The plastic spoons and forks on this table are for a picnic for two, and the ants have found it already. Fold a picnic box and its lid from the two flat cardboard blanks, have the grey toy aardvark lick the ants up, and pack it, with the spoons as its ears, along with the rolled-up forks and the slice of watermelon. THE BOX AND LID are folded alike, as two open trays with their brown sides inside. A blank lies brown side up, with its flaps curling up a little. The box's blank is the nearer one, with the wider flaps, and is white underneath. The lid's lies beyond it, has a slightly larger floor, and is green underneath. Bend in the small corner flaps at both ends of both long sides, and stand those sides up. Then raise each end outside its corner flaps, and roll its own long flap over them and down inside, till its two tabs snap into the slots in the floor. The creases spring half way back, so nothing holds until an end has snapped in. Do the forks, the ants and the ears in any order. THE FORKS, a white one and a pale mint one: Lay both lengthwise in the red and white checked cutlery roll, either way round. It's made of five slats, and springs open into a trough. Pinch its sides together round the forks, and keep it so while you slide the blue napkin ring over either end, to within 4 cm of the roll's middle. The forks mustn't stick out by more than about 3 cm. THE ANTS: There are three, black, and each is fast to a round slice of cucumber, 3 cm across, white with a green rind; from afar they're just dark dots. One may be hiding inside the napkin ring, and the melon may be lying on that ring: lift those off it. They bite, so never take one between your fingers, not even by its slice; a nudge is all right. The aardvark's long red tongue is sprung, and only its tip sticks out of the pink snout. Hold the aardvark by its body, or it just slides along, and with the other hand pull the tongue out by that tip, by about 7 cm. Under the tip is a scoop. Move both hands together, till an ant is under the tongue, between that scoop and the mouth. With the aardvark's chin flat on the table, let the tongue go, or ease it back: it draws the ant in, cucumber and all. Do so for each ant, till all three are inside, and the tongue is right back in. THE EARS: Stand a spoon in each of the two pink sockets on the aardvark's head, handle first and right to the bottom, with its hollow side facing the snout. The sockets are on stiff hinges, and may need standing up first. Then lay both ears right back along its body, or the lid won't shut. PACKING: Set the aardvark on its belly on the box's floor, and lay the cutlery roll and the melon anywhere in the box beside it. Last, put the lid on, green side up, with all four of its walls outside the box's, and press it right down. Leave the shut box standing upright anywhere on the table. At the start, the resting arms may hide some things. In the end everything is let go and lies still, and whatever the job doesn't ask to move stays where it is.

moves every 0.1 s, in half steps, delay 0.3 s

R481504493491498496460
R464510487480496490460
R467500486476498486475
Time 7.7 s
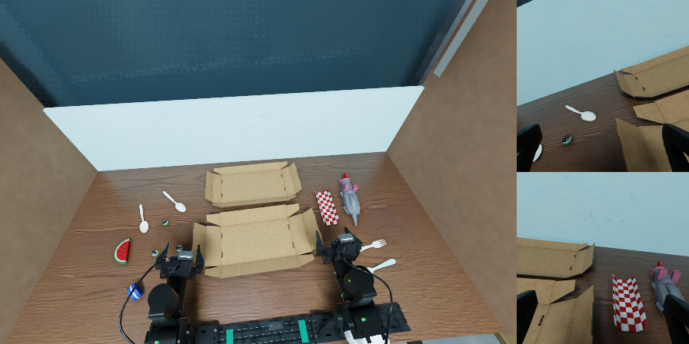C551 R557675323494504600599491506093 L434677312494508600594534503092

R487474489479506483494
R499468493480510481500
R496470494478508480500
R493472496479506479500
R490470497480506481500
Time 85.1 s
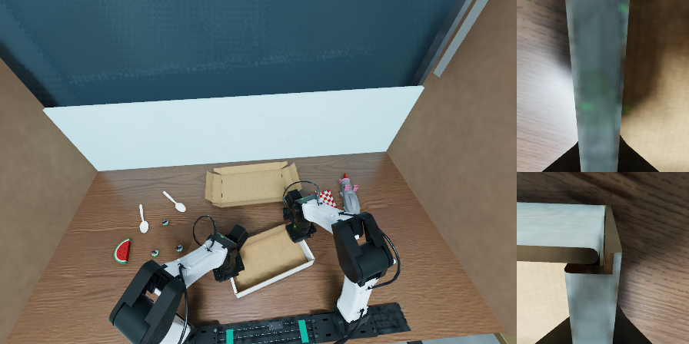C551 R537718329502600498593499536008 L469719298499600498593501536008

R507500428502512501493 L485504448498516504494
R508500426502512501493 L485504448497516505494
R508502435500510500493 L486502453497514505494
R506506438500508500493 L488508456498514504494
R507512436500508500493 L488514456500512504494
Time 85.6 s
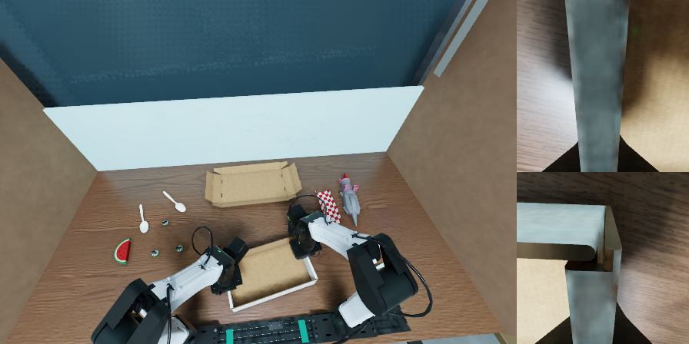C551 R538718313502600498596499527008 L468719288500600498596501527008

R506512456 L489512468500510504494
R504506484 L490510484500506504494
R501504498498498499519 L489508490497502505520
R500506500498498499519 L489508490497502505520
R500504500498498499515 L490506493497502505514
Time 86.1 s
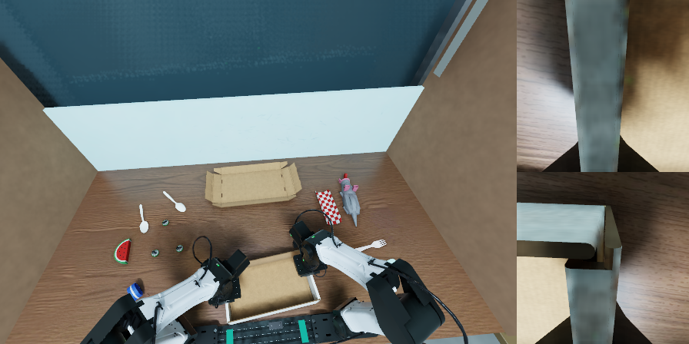C551 R540718302501600499598499521008 L468720282500600499598500520008

R500504500 L493504496498506504500
R501504503 L493504496498506504500
R501504503 L495504497498506504500
R497472510500502500500 L501470503501506503500
R494440517502502501500 L506438510502506501500
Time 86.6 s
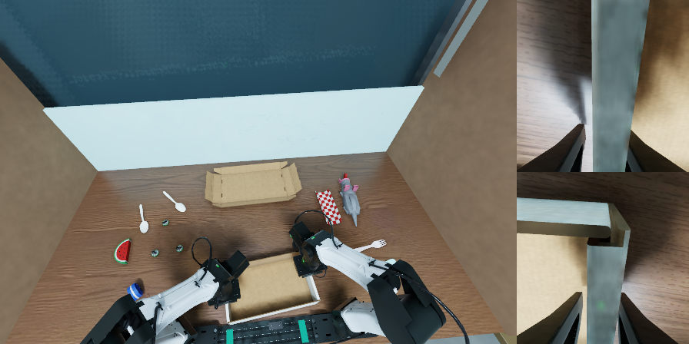C551 R539718302501600500597499523026 L467720281500600499598501522026

R488418525505502503500 L516412521507506495500
R483412534511502505500 L525406530512508493500
R508414529509516504500 L489402535510506494500
R531414527507528504500 L458396544509504495500
R541432529507536504500 L439420550510508494500
R543450530510538503500 L436450553512516495500
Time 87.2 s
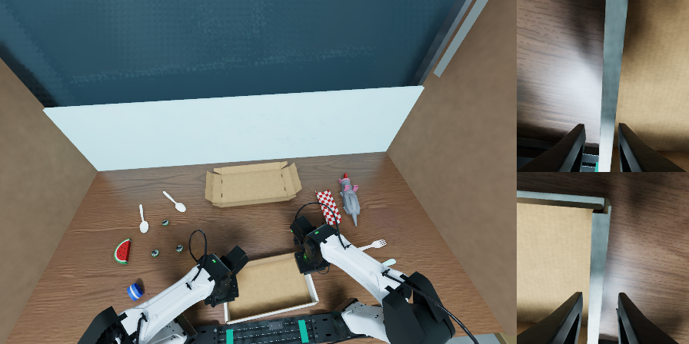C551 R540707301501600499597499523026 L466708280497600495597504523026

R544466524506538501500 L429472545508522497500
R531476522504530500500 L450478533507524499500
R533484519503530499500 L449482535507526499500
R543494512500534500500 L439488541504522500500
R552498508498538499500 L426492546502520501500
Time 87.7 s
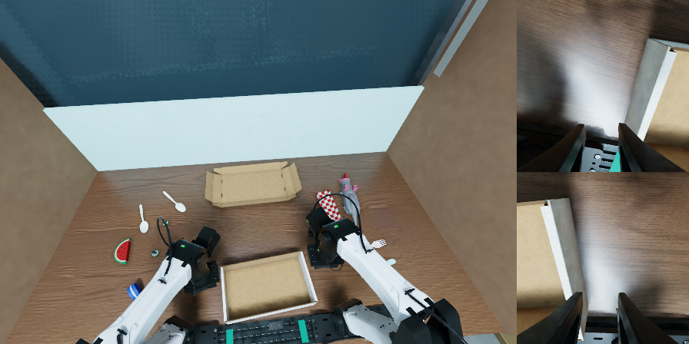C551 R549697302501600501600499504026 L451698287500600496595501531026

R540500504498530499500 L446492538502524501500
R540504504496528498506 L443490539504524502540
R547504505498532499506 L432488547508522502540
R553506506499536497500 L419488551508520502527
R540504504499528497500 L438488540507522504509
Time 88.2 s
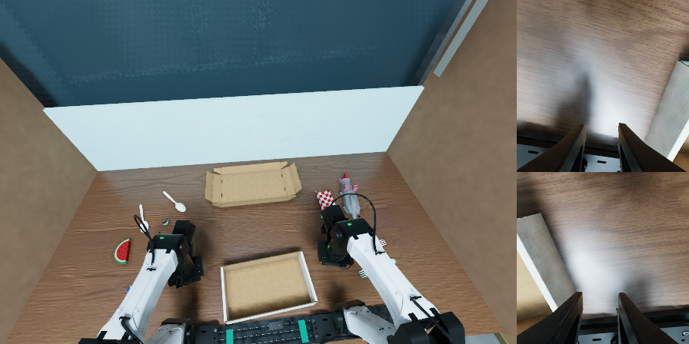C551 R556696303500600502599500488027 L440698290502600493595500531036

R542502510498528499500 L436488540507522504505
R549500518498532499500 L427488544507520504500
R556498523500536500500 L413490550507518504500
R542498523500526500500 L433490540506518505500
R544496524501526498500 L432490538506520505500
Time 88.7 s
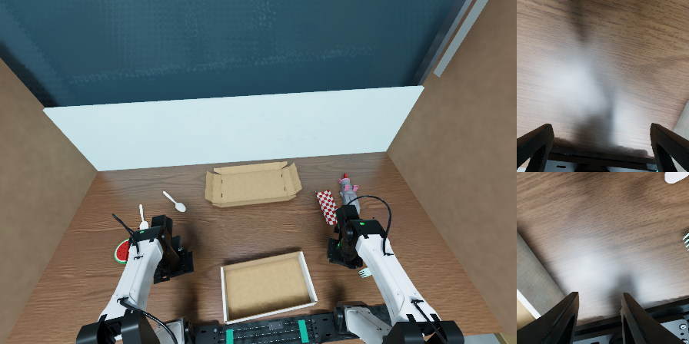C551 R565696303501600502595499468031 L426698296504600494595498530074

R550494525504530497500 L424490541506518505500
R559492525504534497500 L408492546506516505500
R547492523504528497500 L430492537504516504500
R550492525504528497500 L429492536504516504500
R557492524504534497500 L421490539504516504500
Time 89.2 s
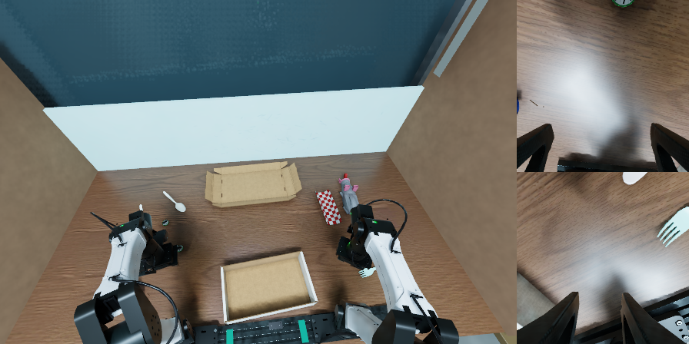C551 R572697303502600501588499453031 L414699301505600495595497530074

R566492524504538497500 L408492541503514504500
R567492522504540497500 L406494541503514504500
R567494522504540497500 L406494541503516504500
R568494520502540496500 L404494540503516504500
R553494519502530496500 L430494528502516505500
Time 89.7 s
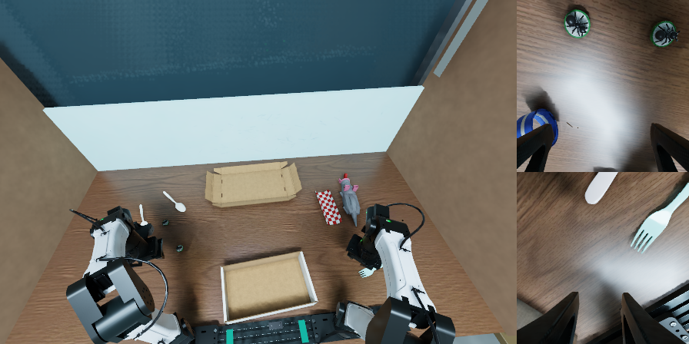C551 R582697304503600502577499436031 L397699308505600497595496530074

R556494519502532496500 L430496528500514504500
R560494519504534497500 L424496532500514504500
R571494519504540497500 L407498539502512505500
R556496519502532496500 L431500526500512504500
R556500517502532496500 L431500526501512503500
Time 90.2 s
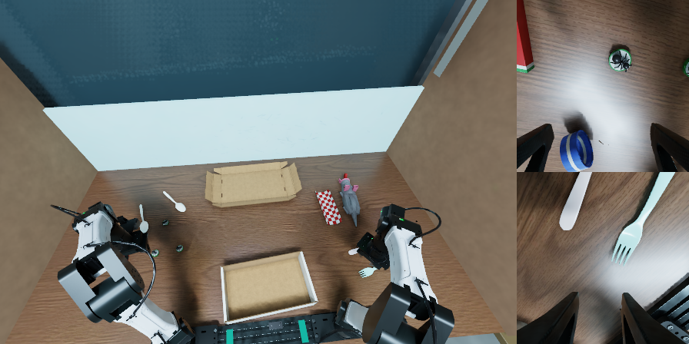C551 R590697305504600502566499425031 L385699313505600497596495528074

R559504516502536496500 L423498529501512503500
R569506514502540496500 L407502534503510504500
R556502514501532498500 L432504524501510503500
R547520510498526499500 L446518523501512503500
R539534506498522499500 L456528521500514504500
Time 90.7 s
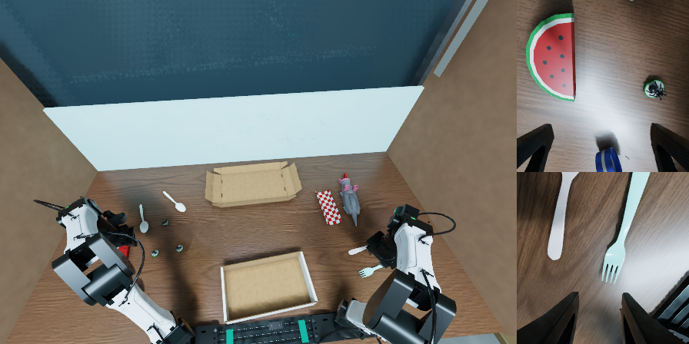C551 R599698306506600502549499413031 L368699320505600498596495529074

R533542501497522501500 L455534518500512504500
R522546491494520504500 L460532514500510504500
R518546487493518505500 L459524515504510506500
R517542488493516505500 L463518515504510506500
R514536489493514505500 L467514513502510505500
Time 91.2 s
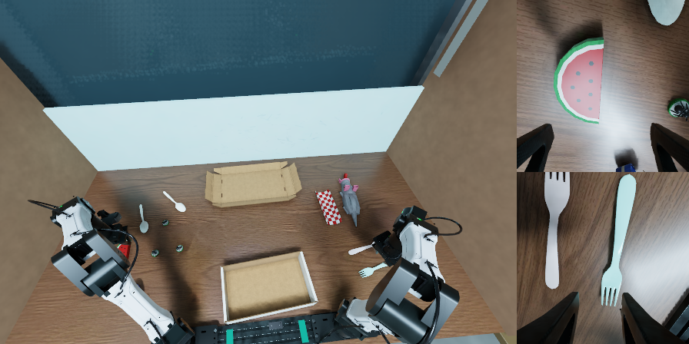C551 R604702307508600503540500409031 L362705322507600497596495528074

R511528492494512504500 L474510512502510505500
R511520492494510504500 L479506512502510505500
R512508495497510501500 L481490511504510506500
R513498497498510499500 L480478513506512510500
R513498497498510499500 L481478511505512509500
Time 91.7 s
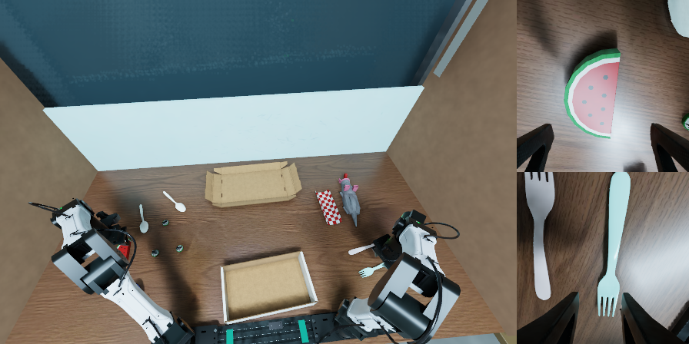C551 R605706307507600502538499408031 L359707323506600497596495528074

R514500498498510499500 L484480510505510509500
R514500498498510499500 L483480512505510509500
R514500498498510499500 L484482510505510509500
R513500497498510499500 L484482510505510509500
R513500497500510500500 L484480510505510509500
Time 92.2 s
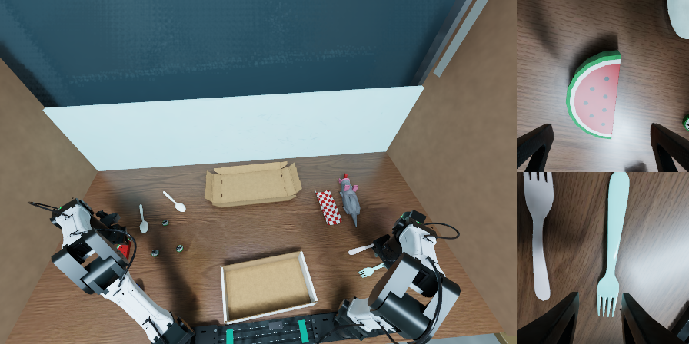C551 R605706307507600502538499407031 L359707323506600498596495528074

R513500497500508500500 L484482510505510509500
R513500497500508500500 L484482510505510509500
R512500499500508500500 L484480510505510509500
R512500499500508500500 L484482510505510509500
R512500499500508500500 L484482510505510509500
R512500499500508500500 L484480510505510509500
R512500499500508500500 L484482510505510509500
R512500499500508500500 L484482510505510509500
R508500502500506500500 L484482510505510509500
R507500504 L484482510505510509500
R507500504 L484482510505510509500
R507500504 L485482508504508506500
R505500503 L488484507504506506500
